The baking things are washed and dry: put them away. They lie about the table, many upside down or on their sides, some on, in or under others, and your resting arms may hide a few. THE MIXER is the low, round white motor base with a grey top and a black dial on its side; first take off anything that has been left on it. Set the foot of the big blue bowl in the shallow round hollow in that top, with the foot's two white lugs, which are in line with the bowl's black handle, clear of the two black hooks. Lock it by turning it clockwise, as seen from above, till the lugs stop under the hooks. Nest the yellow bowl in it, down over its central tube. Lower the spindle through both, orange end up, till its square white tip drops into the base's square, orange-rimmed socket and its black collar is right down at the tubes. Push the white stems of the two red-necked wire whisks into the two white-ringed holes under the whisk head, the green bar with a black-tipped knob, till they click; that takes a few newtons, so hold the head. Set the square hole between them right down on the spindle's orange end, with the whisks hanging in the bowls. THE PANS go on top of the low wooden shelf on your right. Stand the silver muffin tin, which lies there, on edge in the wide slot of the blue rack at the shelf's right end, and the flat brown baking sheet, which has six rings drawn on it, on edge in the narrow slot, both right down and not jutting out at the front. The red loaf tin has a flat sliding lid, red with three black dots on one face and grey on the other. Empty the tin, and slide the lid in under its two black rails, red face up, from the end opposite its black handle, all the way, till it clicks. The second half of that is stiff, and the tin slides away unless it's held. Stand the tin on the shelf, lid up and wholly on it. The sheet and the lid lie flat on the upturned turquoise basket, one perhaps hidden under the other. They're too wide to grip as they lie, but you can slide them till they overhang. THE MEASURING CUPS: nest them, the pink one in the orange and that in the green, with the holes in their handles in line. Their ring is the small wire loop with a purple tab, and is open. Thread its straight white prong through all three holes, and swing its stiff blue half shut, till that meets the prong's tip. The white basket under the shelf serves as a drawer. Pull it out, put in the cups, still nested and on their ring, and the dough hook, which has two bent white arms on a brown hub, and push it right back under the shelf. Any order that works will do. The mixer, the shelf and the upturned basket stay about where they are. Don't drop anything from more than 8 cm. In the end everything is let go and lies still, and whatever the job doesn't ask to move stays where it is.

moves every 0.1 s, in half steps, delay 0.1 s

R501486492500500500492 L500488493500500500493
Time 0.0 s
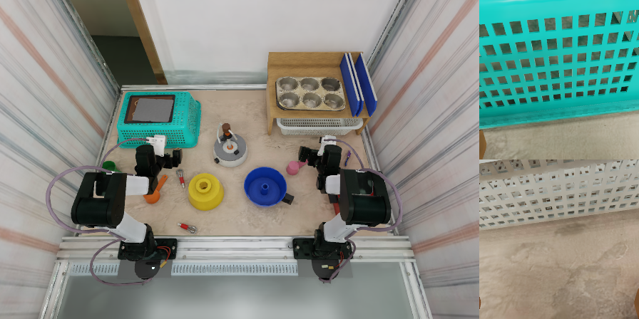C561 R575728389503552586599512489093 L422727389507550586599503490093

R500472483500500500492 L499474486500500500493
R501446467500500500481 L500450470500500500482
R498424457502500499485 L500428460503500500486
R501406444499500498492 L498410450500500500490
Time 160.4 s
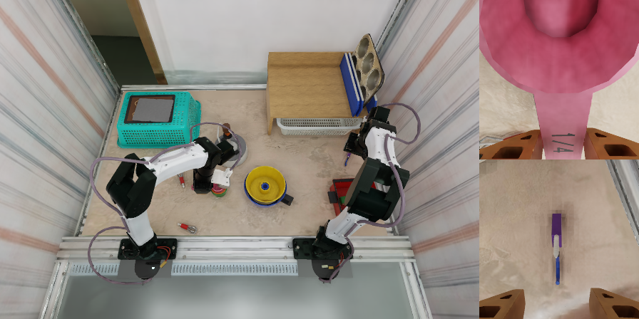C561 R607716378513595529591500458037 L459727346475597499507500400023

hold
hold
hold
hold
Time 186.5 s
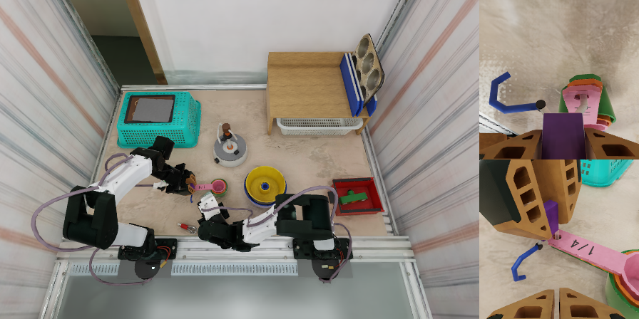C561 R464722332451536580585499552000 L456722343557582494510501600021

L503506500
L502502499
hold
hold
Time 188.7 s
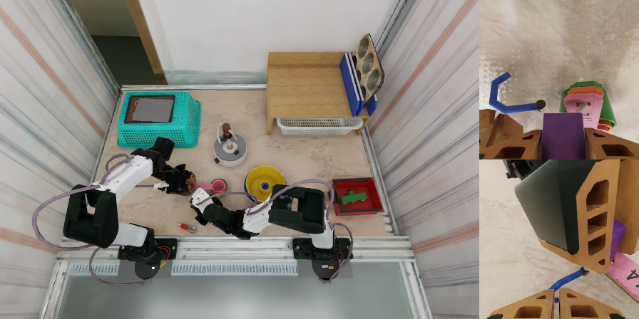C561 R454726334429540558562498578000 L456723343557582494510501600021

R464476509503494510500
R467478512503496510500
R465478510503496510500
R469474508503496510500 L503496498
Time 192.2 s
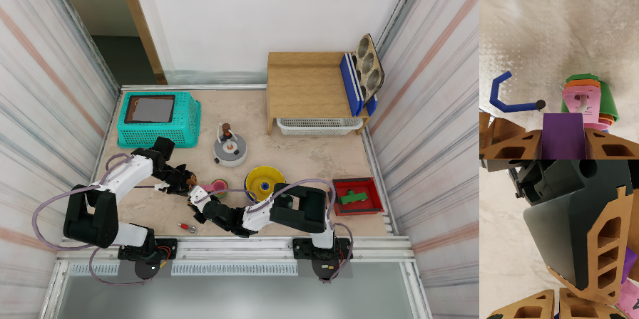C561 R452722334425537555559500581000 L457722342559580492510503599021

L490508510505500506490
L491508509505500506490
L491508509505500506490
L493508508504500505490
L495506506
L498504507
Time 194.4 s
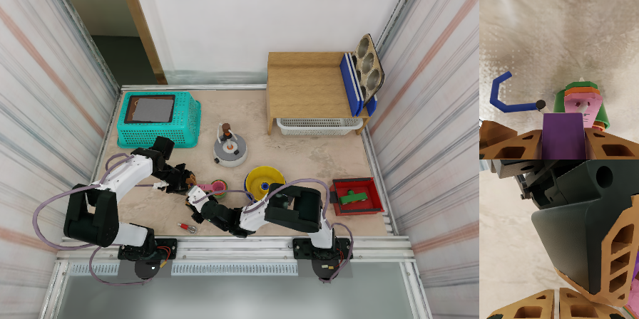C561 R450723334424535555559501581000 L456723344557582494509501600021

R495542496 L502498496
R498544497
R499544498 L502498496
R500550500500498493500
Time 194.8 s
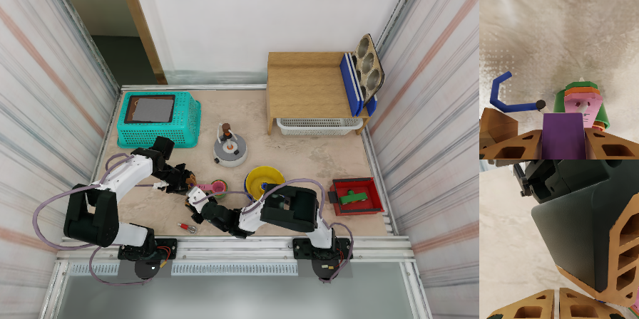C561 R449724335424533555559502581000 L456723344557582494509501600021

R501556502499498491500
R504560505499498488500
R505564504497498485500
R506566505498498484500
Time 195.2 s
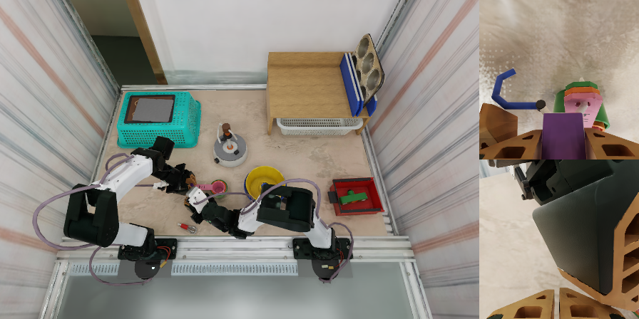C561 R448725335423531556559503581000 L456723344556582494509501600021

R507566510497498485500
R508566514497498485500
R510566517497498485500
R511562519498500484500
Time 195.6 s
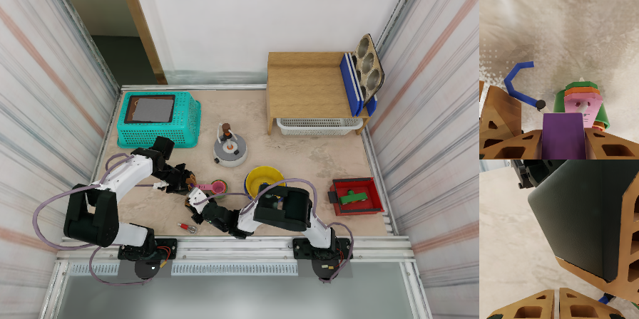C561 R448728335423532555559503581000 L456723344556582494509501600021

R511558519498500484500
R511552515498502487500
R509548513498502487500
R508546511498502487500
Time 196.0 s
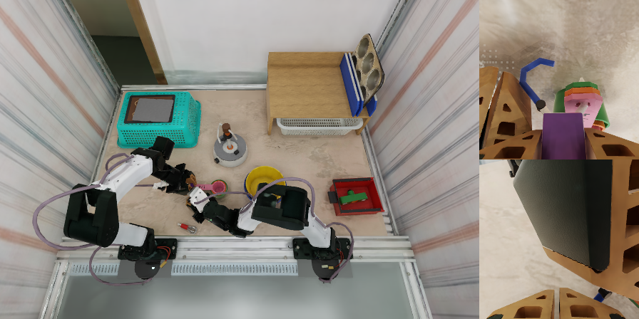C561 R449730336423533555558502581000 L456723344557582494509501600021

R508546511498502487500
R508546511498502487500
R508546511498502487500
R509540509499502488500
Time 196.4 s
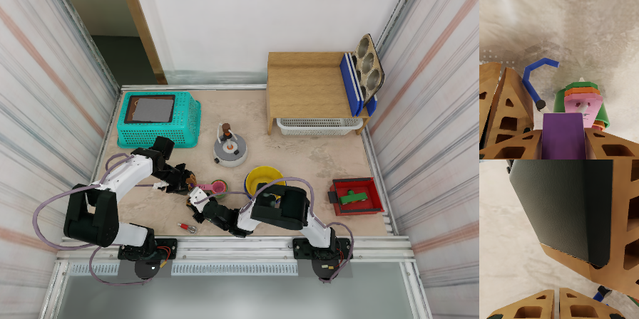C561 R449731337424534555559502581000 L456723344557582494509501600021

R505526504499500491500
R503514500
R503508500
R503508500
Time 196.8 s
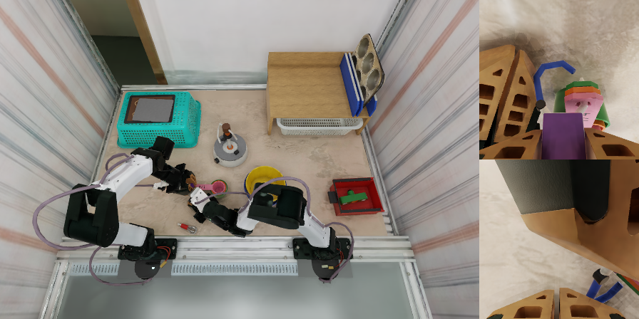C561 R450734338425536555559500581000 L456723344557582494509501600021

R503508500
R503506500
R503504500
hold
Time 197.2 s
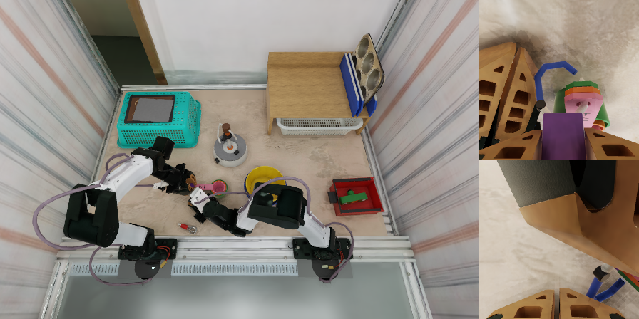C561 R450735338425537555559500581000 L456723344557582494509501600021

hold
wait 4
R500498503
R499498506
R501498509
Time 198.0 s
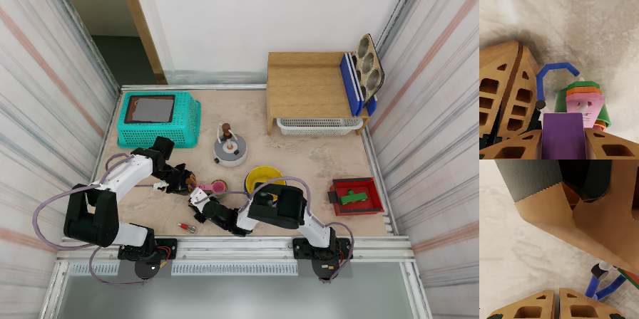C561 R450735338425538555559499581000 L456723344557582493509501600021

R500498510
R500498507
R499498506
R499498506
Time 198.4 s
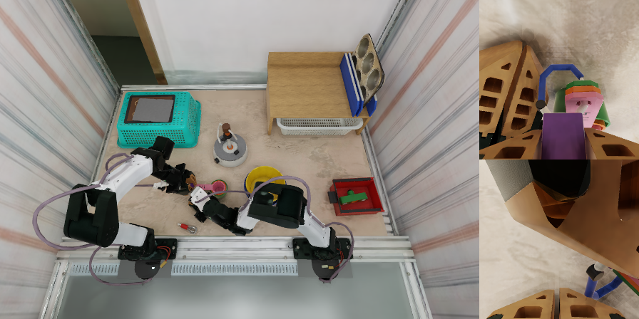C561 R450735338425538554559500581000 L456722344557582494509501600021

R499498506
R499498506
R499498506
R499498506
R499498506
R501498504
R501498504
R505494494
R510490483
R522480472
R532468462
R546448454
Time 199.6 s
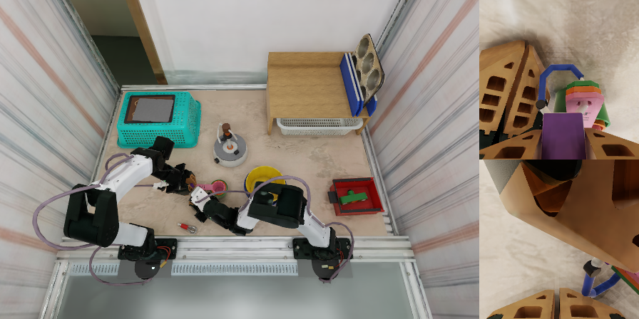C561 R452736339426539555559499581000 L456722343557582492509503600021

R547422446500500507500 L500502510507502500490
R549406455497502512514 L499502513508502501514
R551404468492508516508 L499502513508502501514
R549422479491510514505 L499502513508502501512
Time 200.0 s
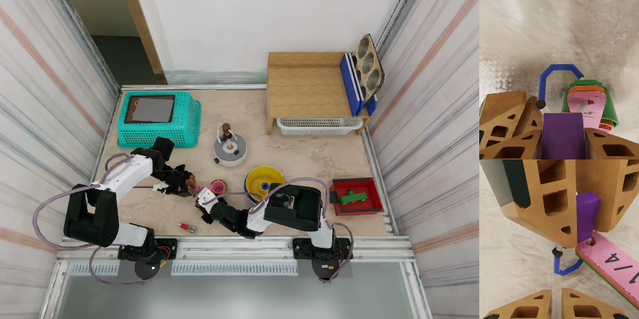C561 R459727336427538558562498579007 L456722342557581491509505599028

R552430489486512515522 L499502513508502501500
R556438496483514515526 L499502513508500501500
R547454493487510512515 L498502511507500500500
R551450502486514515500 L498504507
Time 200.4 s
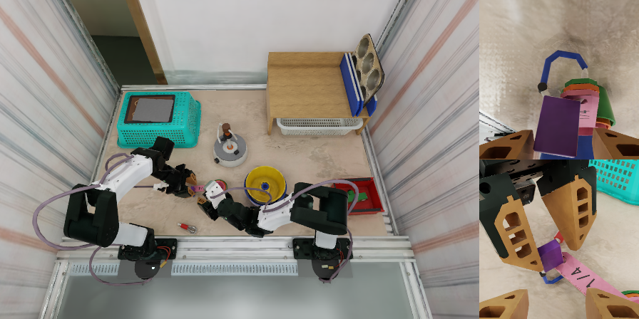C561 R465716337429535561567506574033 L456722343558581492509503600034

R559454506483518517500 L497504502
R570448511481520519500 L497504500
R578446515481524524500 L492490499
R582456517479526525500 L486474498
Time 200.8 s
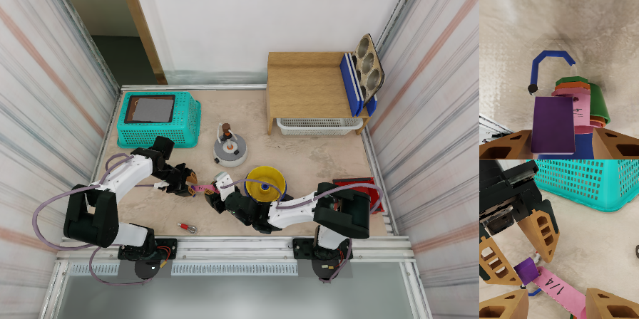C561 R474706342433532568574518565033 L456722344558581494510501600034

R574478513478522521500 L486468498
R575490514477524522500 L484454499498502504500
R579496517476524525500 L481446501
R569500509479520523500 L483452500
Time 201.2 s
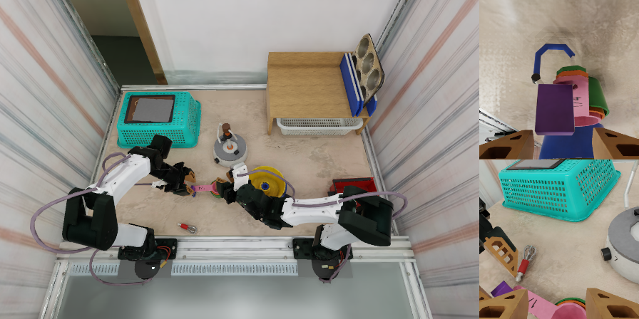C561 R484702347440531574580529553033 L455718344558582495511499599034

R571498512481522524500 L482456499505506504500
R571500512480524527500 L482458499514514505500
R564502510481520524500 L484460502516514505500
R567502510480522527500 L487462509522518506500
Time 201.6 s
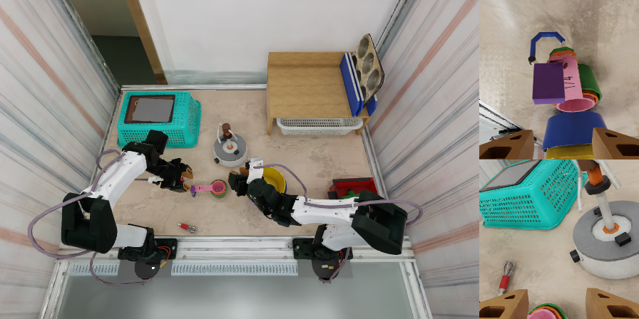C561 R495702353448532579583541538033 L454713345557582497515494599034

R571504512480522527500 L488470511526520508500
R562506507481518524500 L490476510523518508500
R560506508479518525500 L489474513528520507500
R560508508478518528500 L491472519532524506500
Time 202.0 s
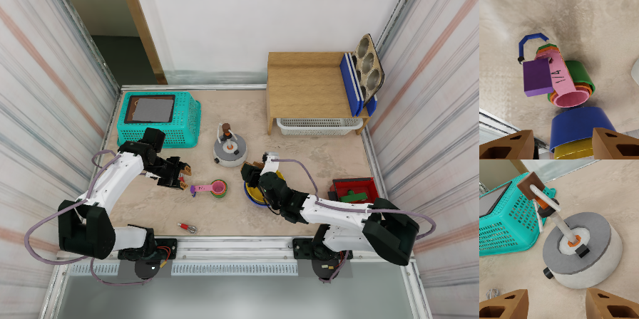C561 R507701359458532585582553521033 L452710346554584502524482596034

R552510504481514524500 L493474518529520506500
R555512504480514527500 L494472522532522506500
R556514506478514528500 L494470526538524507500
R548514502481512524500 L496470528534522505500
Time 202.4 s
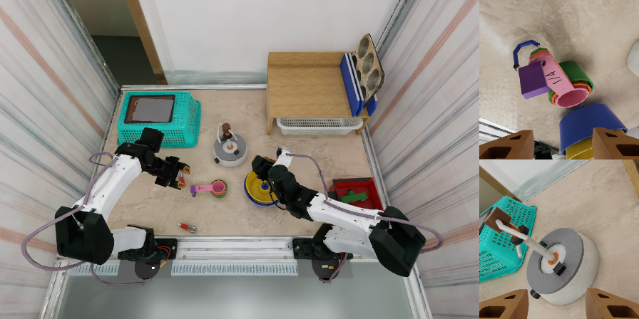C561 R518700365467535588578562505033 L451708346552585506534472590034

R546514501480512527500 L495468531536522506500
R539514499480510527500 L496470532536522506500
R534510500483508525500 L496468532535520504500
R526502498486506525500 L498470531534518502500
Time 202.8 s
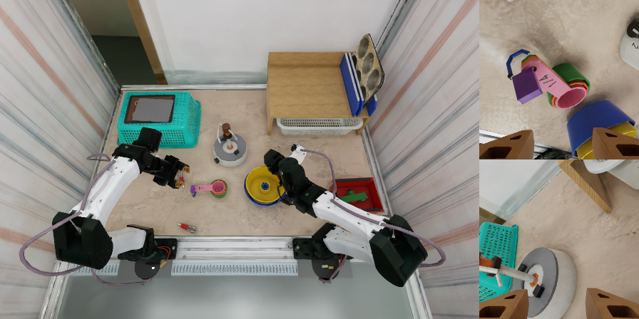C561 R529702370476539589571569488033 L450707347551585511544462581034

R515496497489502523500 L498472531530514503500
R510492497491502521500 L497474530527512503500
R502484496495500521500 L497476527524510502500
R496478495499498518500 L497478527521508502500
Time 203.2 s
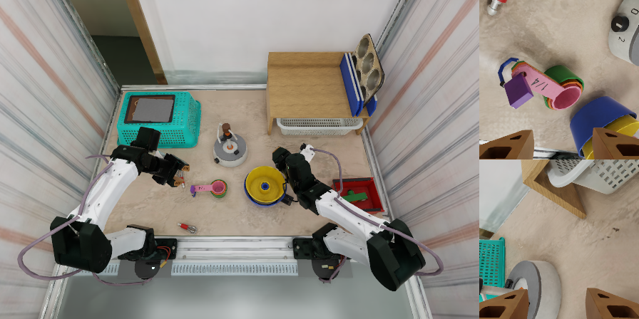C561 R536705372481545587565572477033 L450705349551584516551455573034

R493474498500498517500 L497478527521506502500
R493474498500498517500 L496480525518506501500
R493474498500498517500 L496480525518504501500
R492476496502496516500 L498480524517504500500
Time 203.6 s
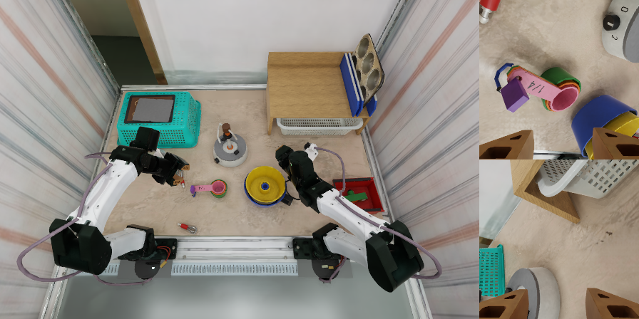C561 R539705373483546587561574473033 L450704349551584518555451568034

R489478495501494514500 L498480524517504500500
R484478492502492513500 L497482522514502499500
R480476493504492512500 L497484520513500501500
R477476489504492509500 L497486520510500500500
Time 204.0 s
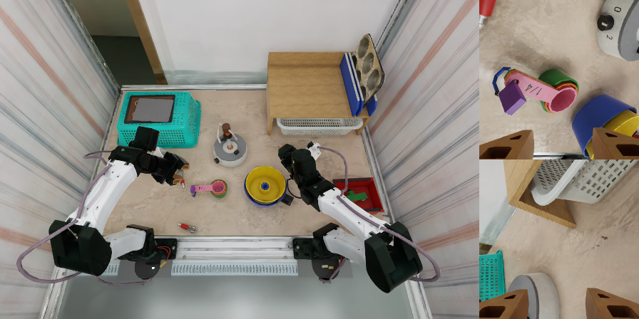C561 R541705374484547587559575470033 L450704350552583520556450566034

R479476491504492509500 L499486518510500500500
R477476489504492509500 L497488517507498500500
R476476491505490511500 L498488514507498500500
R481478491506492508500 L500490510
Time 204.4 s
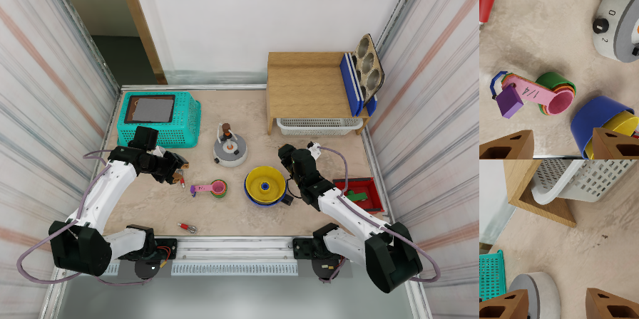C561 R540704374483547587558576470033 L450703351551583522556448565034

R484484495505494506500 L500492507
R488492497 L501492504
R494498499 L501494502
hold
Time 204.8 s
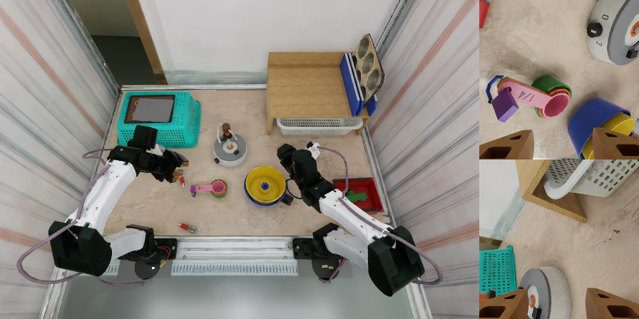C561 R538702373479545587557578473033 L450702352551582524556446564034

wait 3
R512498506500504503500 L500500500503504500500
R521498512495508506500 L500498503507506502500
R541498522491516511500 L498492507515512504500
R556500529487522517500 L498490511522518503500
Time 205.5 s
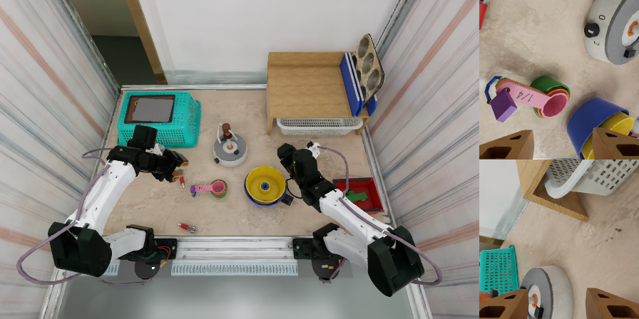C561 R540701374480544587553580472033 L449701353551582525557445561034

R569510534480526520500 L496486515531524505500
R575522534474528522500 L496484518536526506500
R559526526474522519500 L498490514531524505500
R558528525475522521500 L498492511531526505500
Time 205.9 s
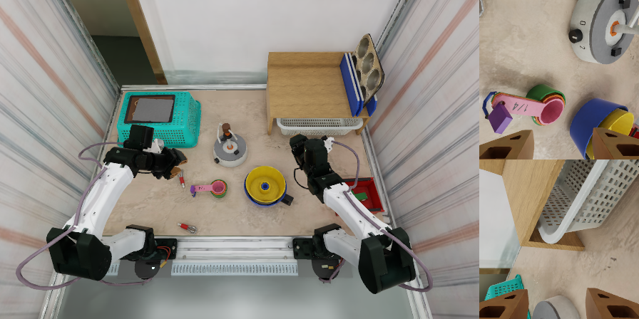C561 R551699380488547588541583461033 L449698355552579532563439548034

R564530527472522523500 L498496511532528506500
R559528523474522519500 L500500507525526504500
R562526524474522522500 L503500508528530504500
R562528524473524524500 L505502506531532505500
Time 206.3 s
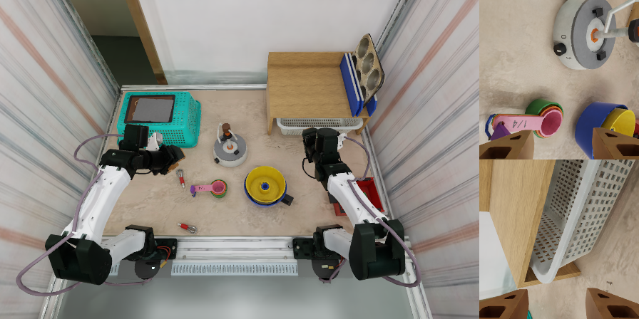C561 R561699385494553585526583450033 L447695358552575540569435531034

R551530519477520519500 L505506504524528502500
R549530516477520519500 L505502504528530502505
R547532513475518521500 L506498508532532504505
R549528516477518519500 L504496509538536504500
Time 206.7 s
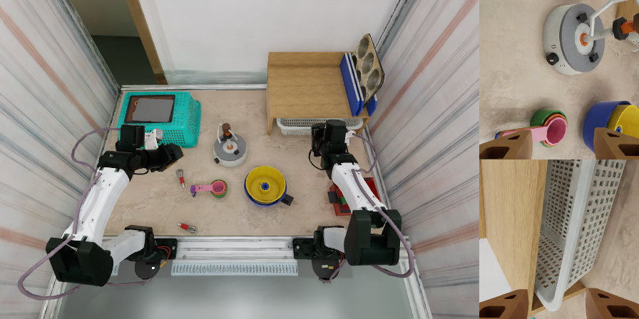C561 R569699391498559581511581442033 L446693360555571545575435512038

R547528513477518517500 L507492510542540504500
R527532503479510513500 L507492512544542505500
R518532497483508510500 L508492511545542504500
R511532492485504506500 L511490512546544506500
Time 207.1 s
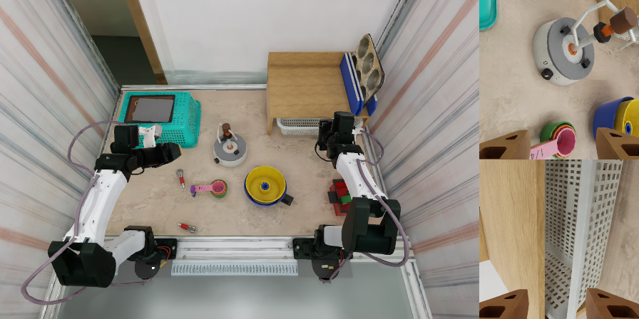C561 R575698394500562579502579438033 L445690363558564550577437490038

R509532491486504505500 L510490510546544506500
R508530494488502504500 L511488512546544506500
R509528496490502503500 L509492513545544504500
R509526496488502501500 L511496512544544505500
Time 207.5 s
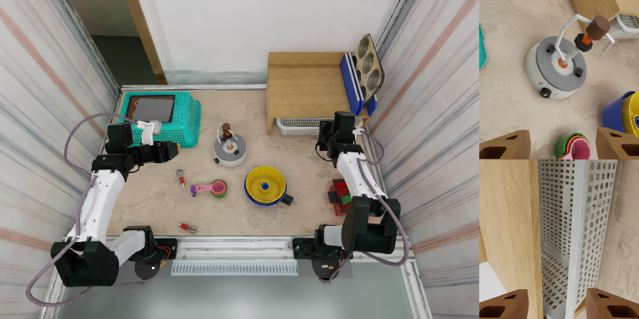C561 R575699393500563578500578437033 L444686366564555554577447464038

R508522494491502501500 L509498513542544504500
R504512495494502502500 L511498512542544504500
R502506496 L509494513545544504500
L511490512545544504500
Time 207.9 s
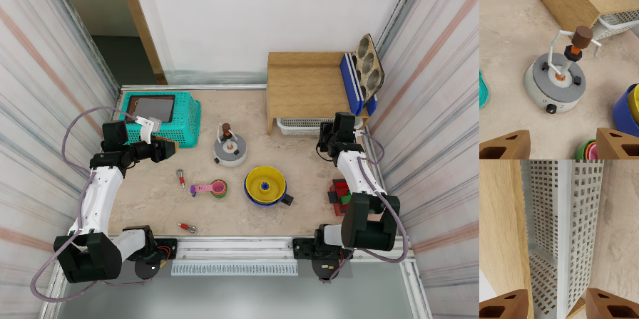C561 R576702392500566575499575434033 L443684369571546553570462439038

L508486511547544503500
L508482511545542504500
L508476511544540503500
L510478507537534500500
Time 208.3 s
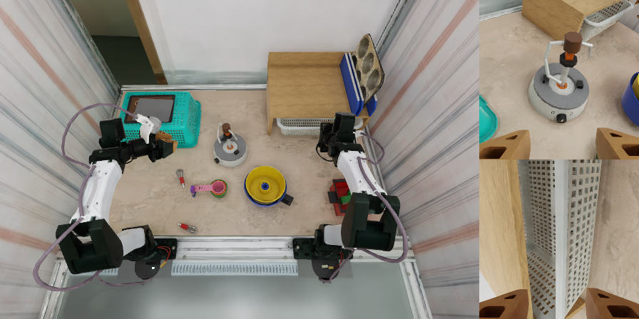C561 R576702392500566575499575434033 L442682372577539550560479423038

L509482506532532499500
L506486505529530499500
L506488505525528497500
L507494500519524496500
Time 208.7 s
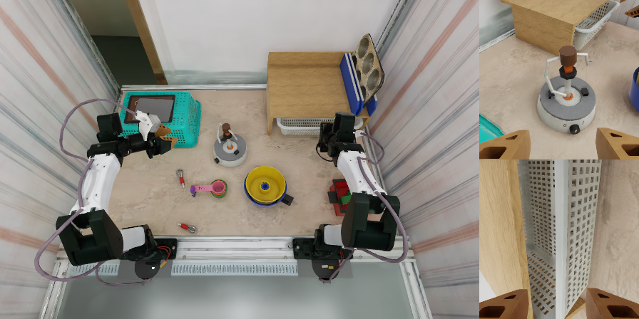C561 R576702392500566575499575434033 L442679374581535547552494415038

L508500494511520495500
L508502494505516494500
L507504492499514491500
L507508492493512490500
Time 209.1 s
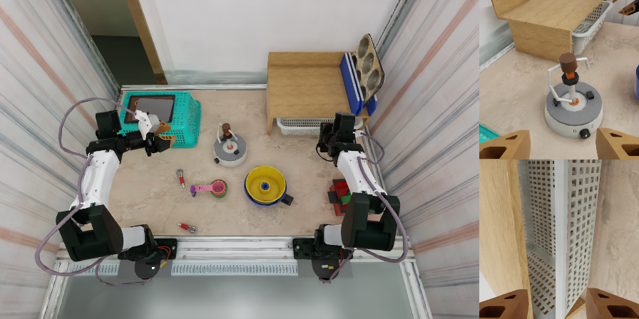C561 R576702392500566575499575434033 L442677375583532546547504412038

L506510491490510490500
L506510491490508490500
L506508491491506491500
L505504494494504495500
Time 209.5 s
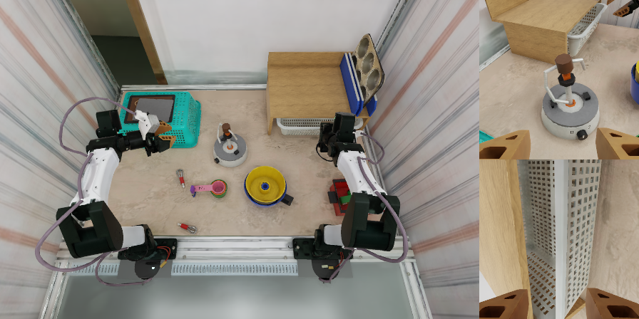C561 R576702392500566575499575434033 L443678374585530543544502410038

L504504495495502496500
L502504499
hold
hold
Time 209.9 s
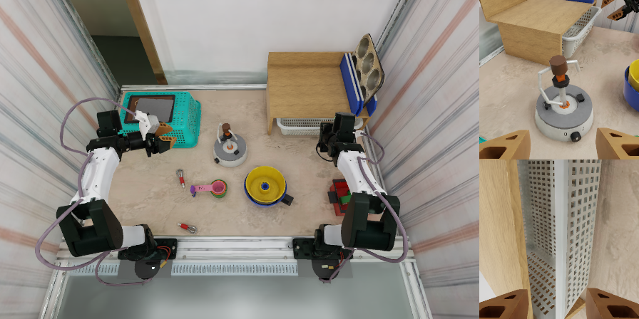C561 R576702392500566575499575434033 L443678374586529541543500410038

hold
R500518517
R502534536
R501544552
R501532559508500497500
